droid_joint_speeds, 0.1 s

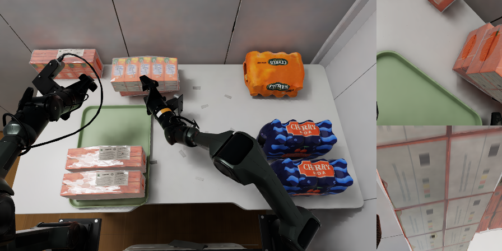R joints 47 144 -89 27 -40 78, 477 126 107, 85 50 -18, -20 0 -98, 100. L joints 1 86 -53 -3 22 -41, 400 309 196, 63 0 -78, 54 -72 44, 100. Camera 2 -2 862, 40 -3 -92, -1 -100 2

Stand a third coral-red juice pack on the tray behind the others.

[-0.07, 0.03, -0.12, -0.10, 0.11, 0.04, 0.00, 0.00, 0.00, 0.00, 0.00, 0.00, 0.00, 0.00]
